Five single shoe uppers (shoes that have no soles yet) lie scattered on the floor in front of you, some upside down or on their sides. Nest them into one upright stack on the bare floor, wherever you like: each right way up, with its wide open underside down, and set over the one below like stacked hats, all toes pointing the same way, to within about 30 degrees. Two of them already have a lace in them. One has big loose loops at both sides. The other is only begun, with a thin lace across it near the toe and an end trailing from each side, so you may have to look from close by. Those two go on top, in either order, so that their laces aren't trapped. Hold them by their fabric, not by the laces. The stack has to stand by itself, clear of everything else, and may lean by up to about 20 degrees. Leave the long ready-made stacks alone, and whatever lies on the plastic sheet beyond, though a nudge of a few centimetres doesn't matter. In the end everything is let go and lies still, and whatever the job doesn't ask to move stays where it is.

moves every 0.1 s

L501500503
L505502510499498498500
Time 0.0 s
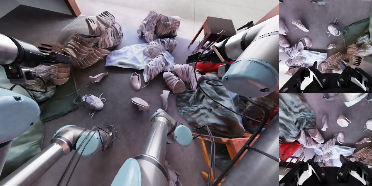C568 R575584331495588547400499493087 L409580321494587550400499490088

L511504522498495496500
L518508537497491494500
L527513552496488491500
L535520567495484489500
L544529581493480487500
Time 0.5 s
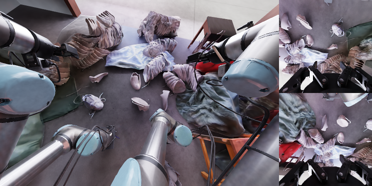C568 R575584331495588547400499493087 L415583333496589546402506481088

L553540592492477486500
L562552601491474485500
L550544579493479489500
L556555583492477488500
L562568586491475488500
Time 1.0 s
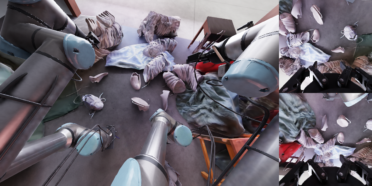C568 R575584331495588547400499493087 L431596359498593538411516457088

L550557568492480491500
L559572575491477490500
L566588577490474490500
L554574561492479492500
L562591564491476492500
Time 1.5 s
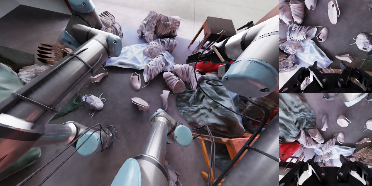C568 R575584331495588547400499493087 L449618381500596528426519435088

L567607563490473492500
L554588550492478494500
L559605549491475494500
L562617545491474495500
L549596534493479496500
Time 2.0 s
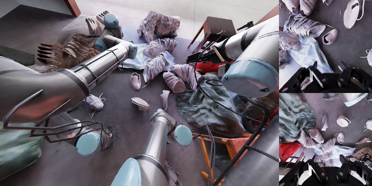C568 R575584331495588547400499493087 L465644396500598520444517419088

L552608531492477496500
L552616525492476497500
L541593518494481498500
L542601515493480498500
L539602510493480498500
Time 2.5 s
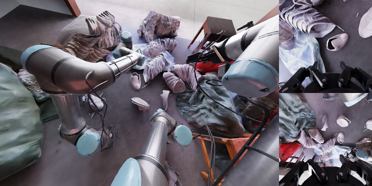C568 R575584331495588547400499493087 L481679404499599512467511406088

L538605506493480499500
L535600503494481499500
L529586500495484500500
L521565499496488500500
L513542499497492500500
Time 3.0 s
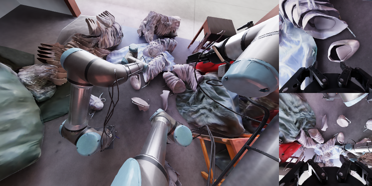C568 R575584331495588547400499493087 L490706405499600506484505401088

L508525499498496500500
L504513499
L503507500
L502504500
L501502500
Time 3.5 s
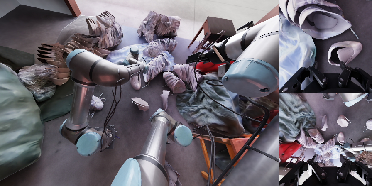C568 R575584331495588547400499493087 L491710405498600504487504401088

hold
hold
hold
hold
L500502500501500500460
L500505500501500500460
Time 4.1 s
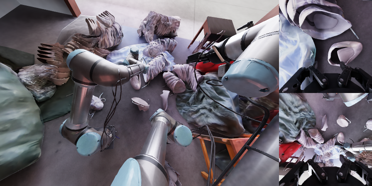C568 R575584331495588547400499493087 L492711405499600505487504401088

L500507499501500500460
L500510498
L500510498500500500460
L500511498500500500470
L500511498500500500484
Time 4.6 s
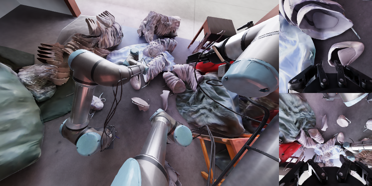C568 R575584331495588547400499493087 L492713405499600505487505401048

L500511498500500500489
L500514499500500500492
L499517499
L499519500
L499521500
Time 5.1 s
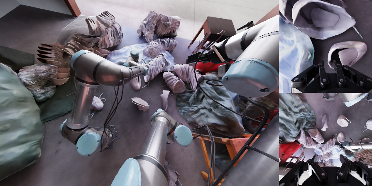C568 R575584331495588547400499493087 L492717405499600505487505401037

L499517500
L499512501500499500494
L499508501500499500494
L499505501500500500464
L499503501500500500464
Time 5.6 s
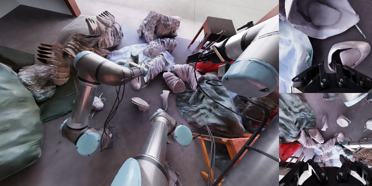C568 R575584331495588547400499493087 L492721405499600505487505401035

L499502500500500500466
L499501500500500500470
L499501500500500500477
L499501500500500500491
L499495500500500500493
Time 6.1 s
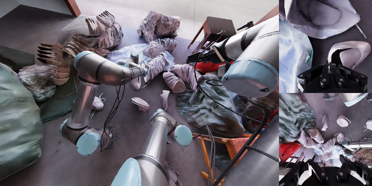C568 R575584331495588547400499493087 L492721405499600505487505401007

L499489500500500500494
L499483500500500500494
L500481500500500500494
L500477500
L501476500
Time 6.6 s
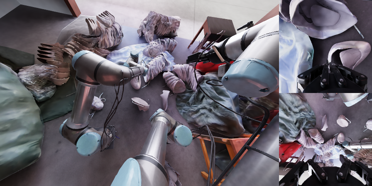C568 R575584331495588547400499493087 L492719405499600505487505401006

L500474500
L501476500
L501482500
L501487500
L501492500
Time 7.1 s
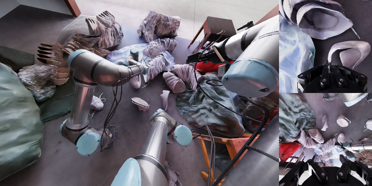C568 R575584331495588547400499493087 L491713405499600505487505401006

L501494500
L501496500
L501496501
L500498500
L500499500
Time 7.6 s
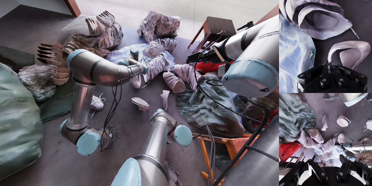C568 R575584331495588547400499493087 L492712405499600505487505401006

hold
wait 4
L500501497500503500495
L499501493500507500495
L499501488499512501495
L498500483499518501495
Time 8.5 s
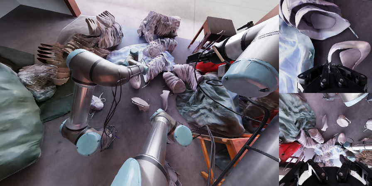C568 R575584331495588547400499493087 L491712404499600505484505401006

L497500478499523501495
L496500473499528500495
L495500469499532500495
L493499464499536500495
L492499460499539500495
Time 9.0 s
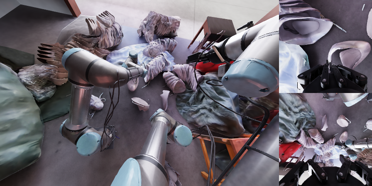C568 R575584331495588547400499493087 L490712397500600504458504409006

L491499457499542500495
L490500454499544500495
L489500451499546500495
L488500449500547500495
L486499448500548499495
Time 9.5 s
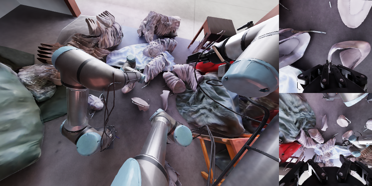C568 R575584331495588547400499493087 L487712381501600503420503441006

L486499447500548499495
L485499447500548499495
L484498447500547499495
L484498449500546499495
L484498450500544499495
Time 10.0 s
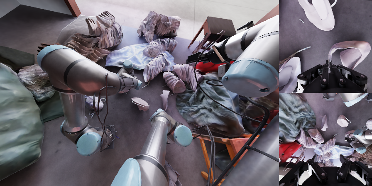C568 R575584331495588547400499493087 L482712366504600502401504486006

L485498453501541499495
L485499456501538499495
L486499460501534499495
L487499465501530499495
L489499470500526499495
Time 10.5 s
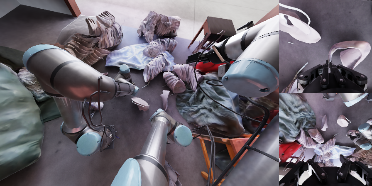C568 R575584331495588547400499493087 L478711353505600501403505524006

L492499476500521500495
L494499483500515500495
L496499489500509500495
L498499494500505500495
L499500497
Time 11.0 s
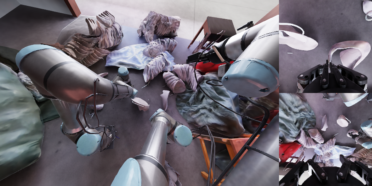C568 R575584331495588547400499493087 L476711348505600500408505538006

hold
hold
hold
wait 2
L500504500
L500509500
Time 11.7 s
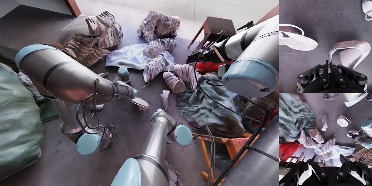C568 R575584331495588547400499493087 L476711348505600500408505539006

L500514500
L499518500500500499495
L499520499
L499521499
L499521499
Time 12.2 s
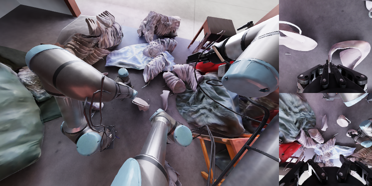C568 R575584331495588547400499493087 L476716348506600500408506539006

L499521499
L499516500500500500521
L499511500500500500521
L499506500500500500521
L499503500500500501521
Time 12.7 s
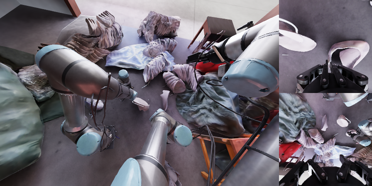C568 R575584331495588547400499493087 L476720348507600500408506539017

L498496500500500501517
L498490500
L498484500
L499478500
L499477500500500500510
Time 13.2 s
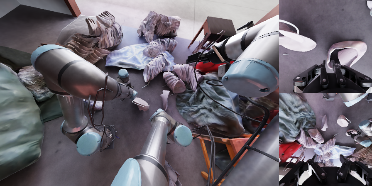C568 R575584331495588547400499493087 L475717348506600500408505539027

L499476499500500500510
L498476500500500500510
L498476500500500500510
L498482500500500500506
L499487500
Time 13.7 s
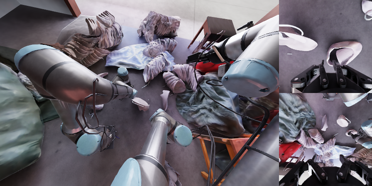C568 R575584331495588547400499493087 L475711348506600500408505540037

L499492500
L500495500
L500497500
L500498500
hold
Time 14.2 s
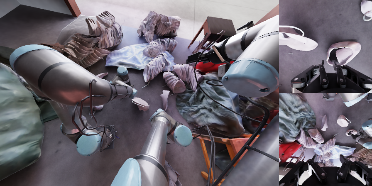C568 R575584331495588547400499493087 L475709348506600500408505540037

hold
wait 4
L502498502501498498500
L510491508503494495500
L521480518507489490500
L534465529510482483500
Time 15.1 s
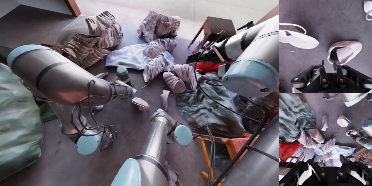C568 R575584331495588547400499493087 L477707349509600503407508536037

L546449538513476476500
L555431545515472469500
L560414548516469463500
L562398547515468458500
L560386542514469454500
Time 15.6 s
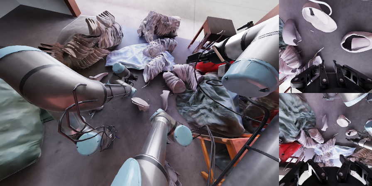C568 R575584331495588547400499493087 L493686362537590525407535511037

L545409530510477464500
L540404523508480463500
L535402516506483463500
L532398511506485462500
L528400506505488463500
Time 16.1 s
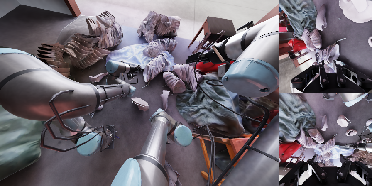C568 R575584331495588547400499493087 L505659369559569541425566497037

L522412502504491468500
L515433499502494476500
L509456498501496484500
L505474499501498491500
L503486499500499495500
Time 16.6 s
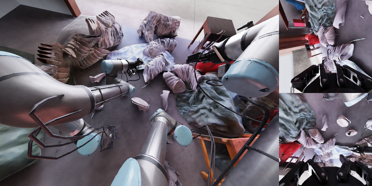C568 R575584331495588547400499493087 L511638370572550548446584494037

L502493500
L501497500
hold
hold
hold
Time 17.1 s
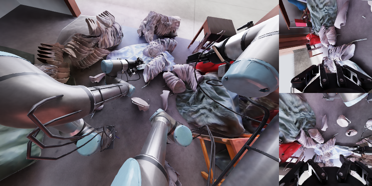C568 R575584331495588547400499493087 L511636370573549548447585494037

hold
R502503502
R507511506497500502500
R514524512494499505500
R523541519489499508500
R531559525485499512500
R538577528481498516500
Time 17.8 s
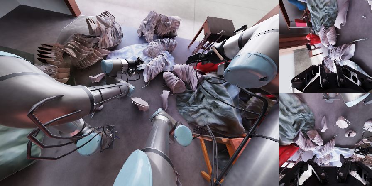C568 R580592335490591540401492493087 L511636370573549548447585494037

R542595529478498519500
R543611527475498522500
R541625522473497525500
R530600514479498520500
R526607508478498522500
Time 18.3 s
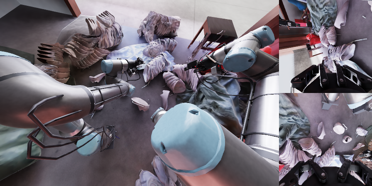C568 R591620343471594519404471495087 L511636370573549548447585494037

R521615501478498524500
R516628494476498527500
R511603492481498522500
R504607486481498524500
R498608479481498525500
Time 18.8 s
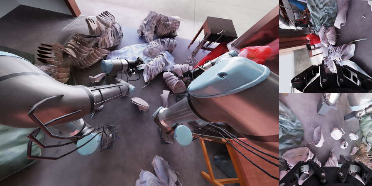C568 R597653343449586498414449502087 L511636370573549548447585494037

R491613472480498527500
R484613466480499529500
R479607463481499528500
R475595462483500526500
R474580464485500523500
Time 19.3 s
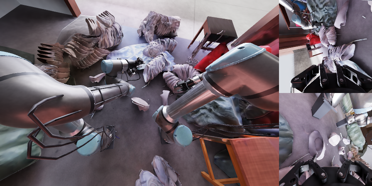C568 R593686334427566482432428513087 L511637370573549548447585494037

R476563469488500519500
R481545477491500514500
R487528484495500509500
R492516490497500505500
R496508495498500503500
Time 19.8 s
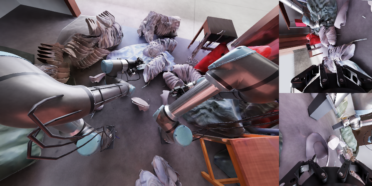C568 R588702327418551476444420521087 L511637370573549548447585494037

R498504497
R499502499
hold
hold
hold
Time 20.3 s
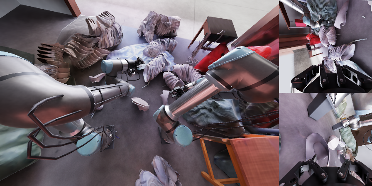C568 R587703326417550476445419521087 L511637370573549548447585494037

hold
hold
R496501498501500501460
R491502496501500501460
R487503495501500502460
R483504493
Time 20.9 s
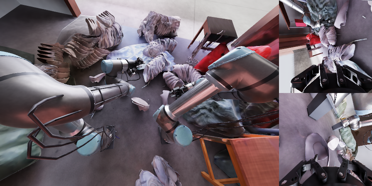C568 R586703325416549476446419521072 L511636370573549548447585494037

R482505494500500502460
R480507494500499502471
R480509494500500501485
R480510494500500501488
R484508495500500500493
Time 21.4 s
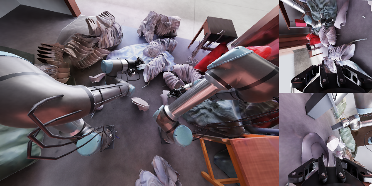C568 R580705324416548476447418521037 L511636370573549548447585494037

R488506496500500500492
R491504497500500500494
R494503498500500500464
R496502499500500500464
R497501499500500500467
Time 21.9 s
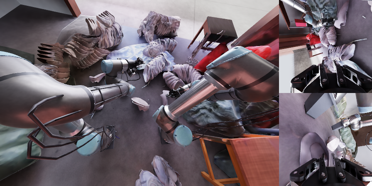C568 R578707323416548476447418521025 L511636370573549548447585494037

R497501499500500500470
R498500499500500500478
R498501499500500500492
R499493499500500500494
R499487499500500500495
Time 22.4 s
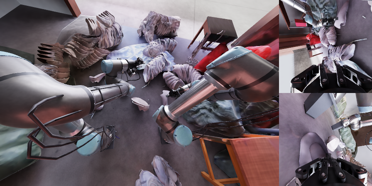C568 R578706323416548476447418521005 L511636370573549548447585494037

R499481499500500500495
R500480500
R500479500
R500478500
R500476500
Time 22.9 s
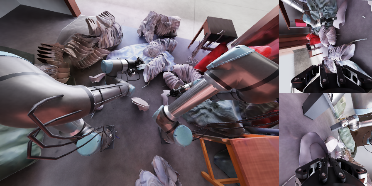C568 R578701323416548476447418521005 L511636370573549548447585494037

R500479500
R500484500
R500490500
R500494500
R500497500
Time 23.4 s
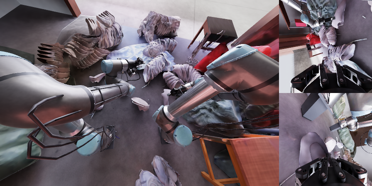C568 R578696323416548476447418521005 L511636370573549548447585494037

R500498500
hold
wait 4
R500500501500499501495
R498499502502498502495
R496497505504496504495
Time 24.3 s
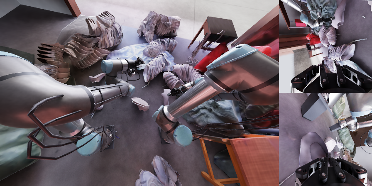C568 R578696323416548476447417520005 L511636370573549548447585494037

R493495509507494506495
R489492513511491509495
R485490517514489512495
R481487520517487514495
R478484523520486517495
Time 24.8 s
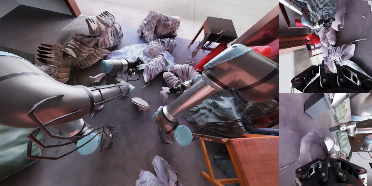C568 R574693327414543473455411505005 L511636370573549548447585494037

R474482526522485519495
R471480528524484521495
R468478530526484523495
R465476532528484525495
R463474533529484526495
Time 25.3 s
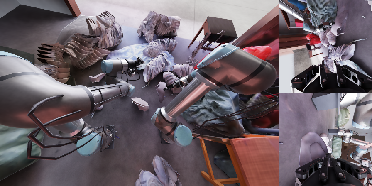C568 R565687335411531467477406475005 L511636370573549548447585494037

R460473534530485527495
R458472534530486528495
R456472534530487529495
R454472534530488529495
R453472534530490529495
